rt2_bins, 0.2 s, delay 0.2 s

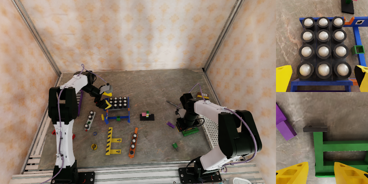R 236 -282 37, -3 -2 -100, 24 -97 1, 36. L 429 158 71, -9 -71 -70, -99 -3 16, 92. Camera -119 16 833, 62 -4 -78, -5 -100 2

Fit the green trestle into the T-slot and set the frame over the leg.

0 128 127 128 128 128 128 155 128 128 129 128 128 128 0
